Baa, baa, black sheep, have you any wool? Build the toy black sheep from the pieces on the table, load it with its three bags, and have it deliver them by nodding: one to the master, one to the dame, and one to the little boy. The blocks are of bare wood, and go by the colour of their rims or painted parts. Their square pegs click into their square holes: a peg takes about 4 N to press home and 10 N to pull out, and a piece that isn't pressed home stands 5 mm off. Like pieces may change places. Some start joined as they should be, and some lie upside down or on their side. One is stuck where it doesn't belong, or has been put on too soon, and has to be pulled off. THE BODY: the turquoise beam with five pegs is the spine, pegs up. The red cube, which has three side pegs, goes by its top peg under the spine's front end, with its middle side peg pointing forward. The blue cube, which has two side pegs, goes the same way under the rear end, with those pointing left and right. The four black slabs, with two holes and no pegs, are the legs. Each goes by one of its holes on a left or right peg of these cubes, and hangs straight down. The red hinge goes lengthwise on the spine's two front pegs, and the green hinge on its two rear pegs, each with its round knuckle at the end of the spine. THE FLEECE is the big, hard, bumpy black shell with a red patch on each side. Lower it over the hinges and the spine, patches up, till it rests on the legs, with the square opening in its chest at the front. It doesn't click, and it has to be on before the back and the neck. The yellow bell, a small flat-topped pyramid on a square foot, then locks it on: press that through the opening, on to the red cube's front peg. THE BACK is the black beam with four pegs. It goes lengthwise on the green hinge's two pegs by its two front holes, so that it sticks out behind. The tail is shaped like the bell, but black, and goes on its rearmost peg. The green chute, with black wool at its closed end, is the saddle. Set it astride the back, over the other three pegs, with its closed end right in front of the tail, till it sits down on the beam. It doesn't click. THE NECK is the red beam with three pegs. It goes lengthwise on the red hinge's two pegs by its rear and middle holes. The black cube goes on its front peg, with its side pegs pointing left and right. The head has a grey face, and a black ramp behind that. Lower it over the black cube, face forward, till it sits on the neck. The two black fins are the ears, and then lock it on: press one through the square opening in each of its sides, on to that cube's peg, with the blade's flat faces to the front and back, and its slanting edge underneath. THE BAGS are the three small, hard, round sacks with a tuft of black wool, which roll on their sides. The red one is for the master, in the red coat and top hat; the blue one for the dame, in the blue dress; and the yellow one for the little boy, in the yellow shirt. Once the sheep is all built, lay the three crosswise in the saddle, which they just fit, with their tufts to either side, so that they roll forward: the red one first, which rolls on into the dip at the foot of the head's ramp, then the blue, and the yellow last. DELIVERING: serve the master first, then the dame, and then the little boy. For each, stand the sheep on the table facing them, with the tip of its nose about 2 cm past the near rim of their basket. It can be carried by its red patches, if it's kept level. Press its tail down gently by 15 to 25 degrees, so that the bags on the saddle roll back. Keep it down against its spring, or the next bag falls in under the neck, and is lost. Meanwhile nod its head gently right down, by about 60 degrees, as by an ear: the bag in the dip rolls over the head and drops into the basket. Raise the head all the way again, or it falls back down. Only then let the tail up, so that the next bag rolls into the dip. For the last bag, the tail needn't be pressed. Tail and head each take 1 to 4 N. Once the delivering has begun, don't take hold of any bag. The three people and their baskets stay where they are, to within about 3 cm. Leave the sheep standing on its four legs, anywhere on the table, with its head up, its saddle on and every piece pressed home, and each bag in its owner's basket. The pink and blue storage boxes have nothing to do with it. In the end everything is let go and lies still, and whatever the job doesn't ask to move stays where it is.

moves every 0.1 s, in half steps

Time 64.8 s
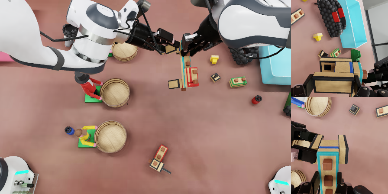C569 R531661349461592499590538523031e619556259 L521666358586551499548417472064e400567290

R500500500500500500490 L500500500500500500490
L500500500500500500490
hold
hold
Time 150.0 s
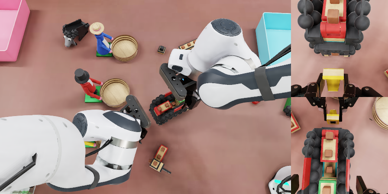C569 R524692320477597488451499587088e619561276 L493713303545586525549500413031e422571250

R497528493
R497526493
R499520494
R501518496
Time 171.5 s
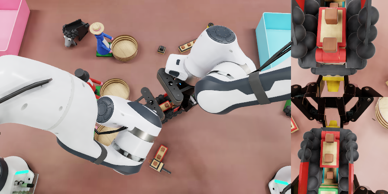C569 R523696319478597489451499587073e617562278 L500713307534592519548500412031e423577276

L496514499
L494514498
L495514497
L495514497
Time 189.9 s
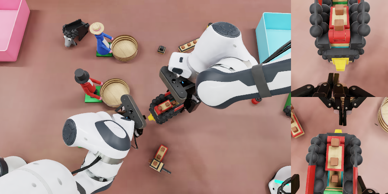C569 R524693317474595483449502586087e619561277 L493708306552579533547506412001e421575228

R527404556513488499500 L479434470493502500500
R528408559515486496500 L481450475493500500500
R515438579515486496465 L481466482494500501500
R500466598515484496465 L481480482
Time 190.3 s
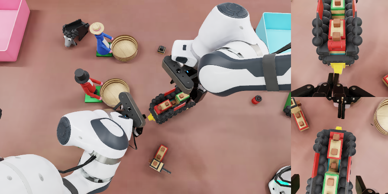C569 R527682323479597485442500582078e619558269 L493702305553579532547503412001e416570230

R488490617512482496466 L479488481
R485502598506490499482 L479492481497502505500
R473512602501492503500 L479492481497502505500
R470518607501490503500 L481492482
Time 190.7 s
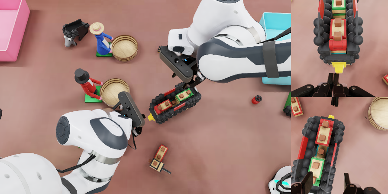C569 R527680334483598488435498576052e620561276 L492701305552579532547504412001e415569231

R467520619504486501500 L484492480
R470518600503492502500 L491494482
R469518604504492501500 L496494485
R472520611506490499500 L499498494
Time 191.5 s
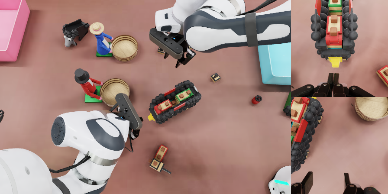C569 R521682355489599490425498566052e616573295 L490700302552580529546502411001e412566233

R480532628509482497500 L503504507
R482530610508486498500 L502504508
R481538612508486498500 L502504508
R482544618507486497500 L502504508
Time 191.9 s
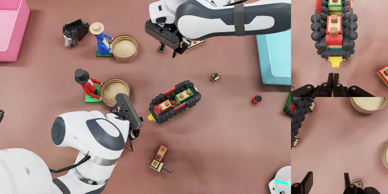C569 R518683366492599492420498560052e612580301 L490700302552580529546502411001e412566233

R483546628509484497500 L503504507
R486544611507488497500 L504502505
R488558609509488497500 L504502505
R491568612509486497500 L505502503
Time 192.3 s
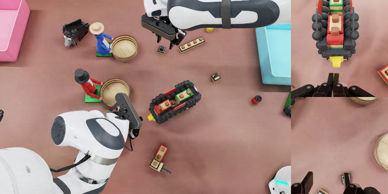C569 R515685377494600493415498553052e607588306 L490700302552580529547502412001e412566234

R491576619511484495500 L505502503
R494568599508488496500 L503502502
R498578583508490496500
R502582569509490497500
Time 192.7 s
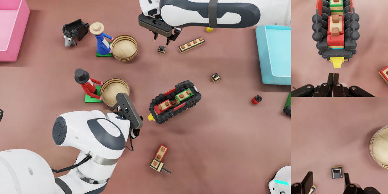C569 R513692385496600495412499547052e602597310 L490701303551580530546504411001e413567233

R509584559511490495500
R511578555511492495500
R511570553509492497500
R509560552511494498500
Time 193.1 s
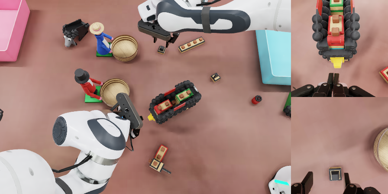C569 R513699386499600495409501542052e599602312 L490701303551580530546504411001e413567233

R509554552510496499500
R510552550510496499500
R511552548510496499500
R511554548510496499500
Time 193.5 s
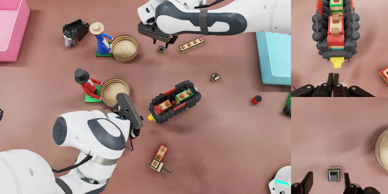C569 R512701387499600496408501540052e598604312 L490701303551580530546504411001e413567233

R510556547510496499500
R510552547510498499500
R511546545510498499500
R511540545510500499500
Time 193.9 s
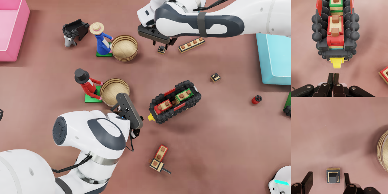C569 R512704387500600496408502539052e598605312 L490701303552580530546503411001e413567233

R511536545510500499500
R512534544509500501500
R512534544509500501500
R510532535506500502500
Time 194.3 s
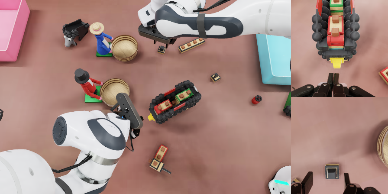C569 R513706390500600499408501539052e598607313 L490701303552580530547503412001e413567233

R508524524
R504512512
R501500506
R498492499
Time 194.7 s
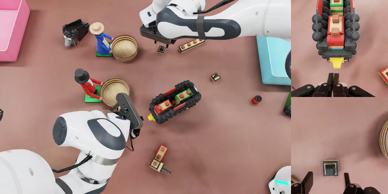C569 R514709393500600500408500539052e597610314 L490701303552580530547503412001e413567233

R498490496
R500492493
R501494491
R503496492
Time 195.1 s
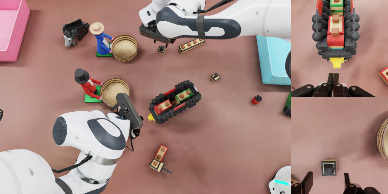C569 R513709393499600500408499539052e597610314 L490701303552580530547503412001e413567233

R506496494
R506498494
R508498496
R506498494
R506498494
R506498494
R503498495
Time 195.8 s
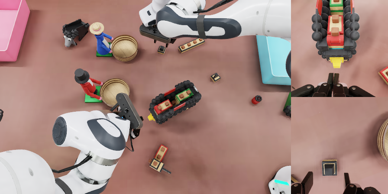C569 R513708393499600500408499539052e598610314 L490701303552580530547503412001e413567233

R503498495
R502500497
hold
hold
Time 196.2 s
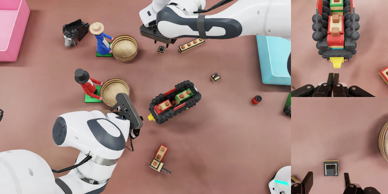C569 R514708392500600500408500538052e598609314 L490701303552580530547503412001e413567233

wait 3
R497524501502496501500
R498548499503490502500
R497566501503490502500
R497578505503492502500
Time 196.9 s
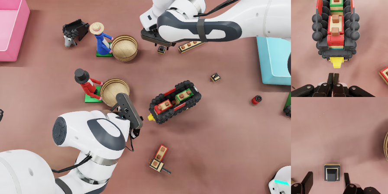C569 R514713391500600500407500536052e598609314 L490701303552580530547503412001e413567233

R496568509
R493556514
R490538515
R490526515
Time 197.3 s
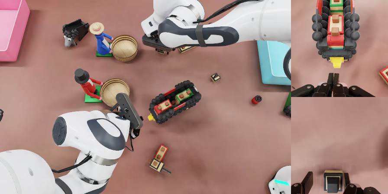C569 R515719390500600500406500535052e598612315 L490701303552580530547503412001e413567233

R489518517
R489516517
R489516517
R489516517
R489516517503500502493
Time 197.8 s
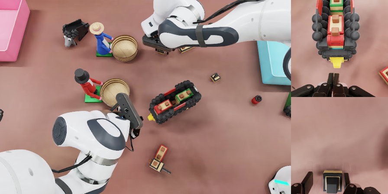C569 R515720391500600500406500535052e598613315 L490701303552580530547503412001e413567233

R488516514503500502493
R489512512503500499494
R492506509
R493500507
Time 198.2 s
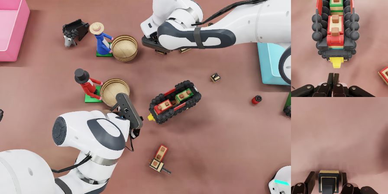C569 R514722392499600501406499534045e597614315 L490701303552580530547503412001e413567233

R498498503
R502496501
R507498497
R508498496
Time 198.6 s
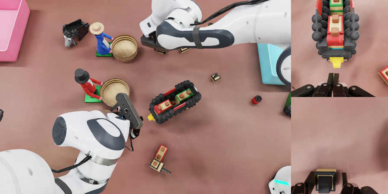C569 R513722393499600502406498534045e596615315 L490701303552580530547503412001e413567233

R505498496
R503498495
R502498497
R501498498499500502460
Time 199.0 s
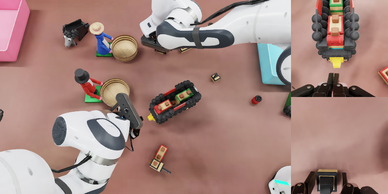C569 R514722393500600502406499535045e596615315 L490701303552580530547503412001e413567233

R501498498499500502460
R501498498499500502460
R501498498499500502469
R501498498499500502470
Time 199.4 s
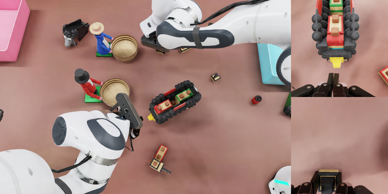C569 R514722393500600501406499534031e596615315 L490701303552580530547503412001e413567233

R499498497499500502470
hold
R498498496
R498498496
R498498496
R499498494
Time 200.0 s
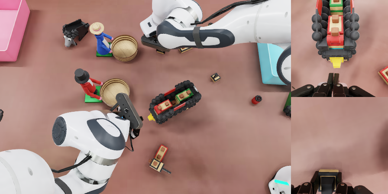C569 R514722393499600501406499534031e597615315 L490701303552580530547503412001e413567233

R501500496
R501500496
R501502496
R501492496
R499482497
R501456498500504500490
R504432498500508500490
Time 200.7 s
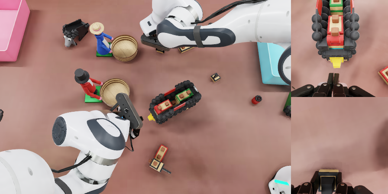C569 R513719393498600502406498534031e597614315 L490701303552580530547503412001e413567233

R529410503498522499490
R554396505497538498490
R581416508498544496490
R597440509498544496490
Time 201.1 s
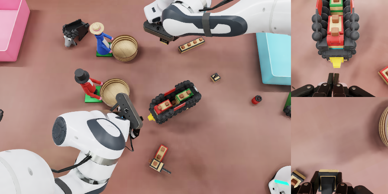C569 R519706396498600502412497547031e601606314 L490701303552580530547503412001e413567233

R601464507497542498490
R601480507497542498490
R598484512498542499490
R591486515500542500490
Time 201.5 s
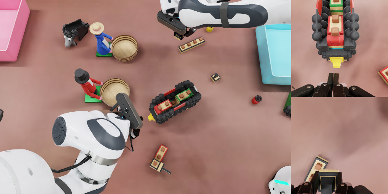C569 R534703399500600501422499562031e610598314 L490701303552580530547503412001e413567233

R590484516500542500490
R592482517500542500490
R590480519501540498490
R589492521501542498490
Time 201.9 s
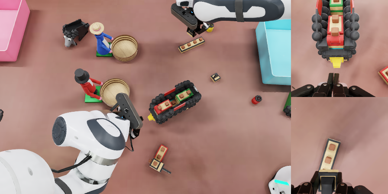C569 R548701402500600500434500575031e616594313 L490701303552580530547503412001e413567233

R583502519503540499490
R573510517502538501490
R553508511502530501490
R527516506502526501490
